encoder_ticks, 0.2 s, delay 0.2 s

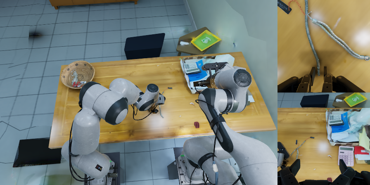R joints -2 -64 -9 -163 -5 128 -6, 351 -356 396, 48 1 -88, 1 -100 -1, 89. L joints -33 27 -10 -132 12 157 -6, 366 -63 13, 0 0 -100, -74 -67 0, 24. Camera -130 39 1227, 48 -2 -88, -7 -100 -2
2030,1322,1947,190,1989,3505,1979,89,1669,2352,1932,549,2179,3837,1980,24

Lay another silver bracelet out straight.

2030,1322,1947,190,1989,3505,1979,89,1669,2351,1932,548,2179,3837,1979,21
